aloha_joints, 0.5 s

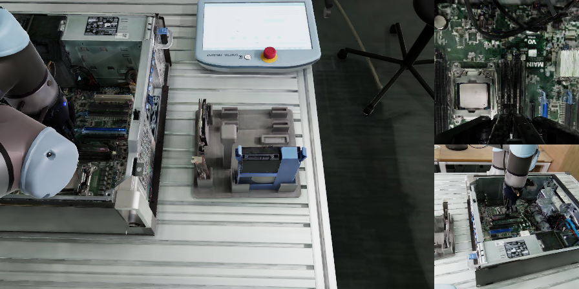R joints 62 -93 133 -131 -90 62, 393 -63 74, 0 0 -100, 100 0 0, 2. Camera 60 -361 734, 46 2 -89, 2 -100 -1
[1.078, -1.628, 2.323, -2.278, -1.579, 1.084, 0.02]

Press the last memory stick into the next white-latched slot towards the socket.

[1.078, -1.615, 2.329, -2.296, -1.579, 1.084, 0.00]
